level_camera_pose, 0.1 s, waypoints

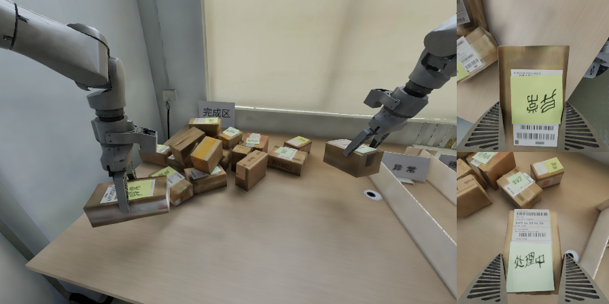R 480 339 587, -9 95 31, 95 0 31, 111. L -297 387 413, -9 100 -2, 25 0 -97, 114. Base. Camera 595, 0 51 86, 100 0 0
R620585397491595531595500531111 L426597353491600498525500403114 B500500500

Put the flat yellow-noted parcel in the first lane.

R620585397490595531595500531074 L426597353491600498525500403107 B499496497
